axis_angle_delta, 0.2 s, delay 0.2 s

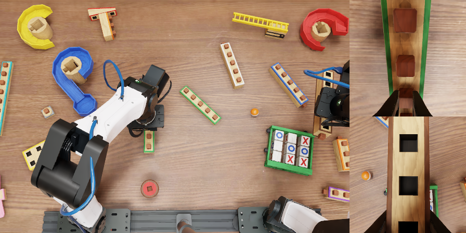R 271 -348 221, 31 -6 -95, -30 -95 -3, 31. L 275 104 51, -2 -3 -100, 1 -100 3, 13. Camera 26 42 910, 31 -2 -95, -1 -100 2

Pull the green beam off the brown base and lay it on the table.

right position: 0.0 -0.7 0.0; rotation: -0.57 0.63 -0.52 2.2; gripper: 0.0
left position: 0.5 -0.1 -1.2; rotation: 0.77 -0.58 -0.28 1.9; gripper: 0.0
